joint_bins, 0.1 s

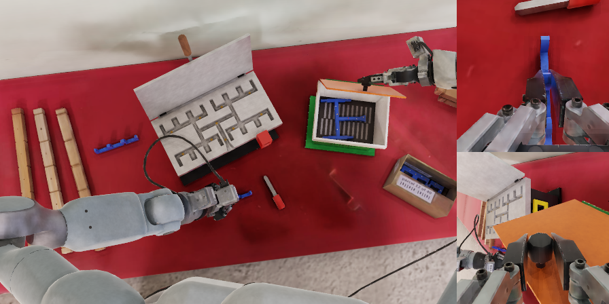R joints -2 60 -43 25 48 -42 -84, 575 -178 262, -5 84 -54, 43 -47 -77, 24. L joints 39 -41 59 -90 -37 9 -3, 288 68 27, 30 -54 -79, -88 -48 0, 7. Camera 122 68 1431, 20 3 -98, 16 -99 0

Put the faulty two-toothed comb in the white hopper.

128 128 129 127 126 128 127 0 127 131 127 123 127 131 127 0
